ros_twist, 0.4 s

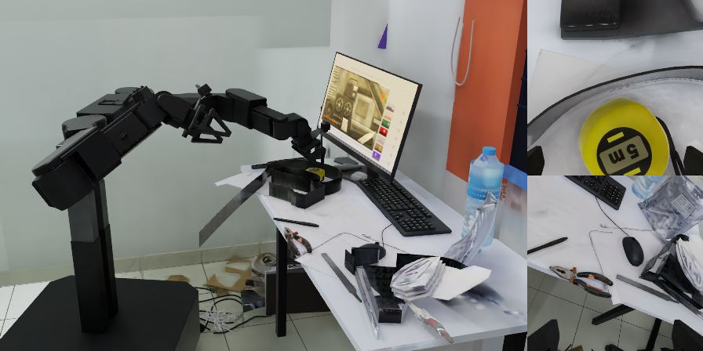R 396 -277 307, 85 19 -49, 45 -74 50, 66. L 623 248 75, 36 35 -86, 56 -82 -10, 84. Camera 660 -1700 725, -10 93 -34, 99 11 0

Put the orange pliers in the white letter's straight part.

right_twist: {linear: {x: 0.065, y: 0.009, z: -0.071}, angular: {x: -0.29, y: 0.18, z: 0.35}}
right_gripper: {position: 0.068}
left_twist: {linear: {x: -0.052, y: 0.005, z: 0.126}, angular: {x: -0.01, y: -0.04, z: -0.08}}
left_gripper: {position: 0.085}
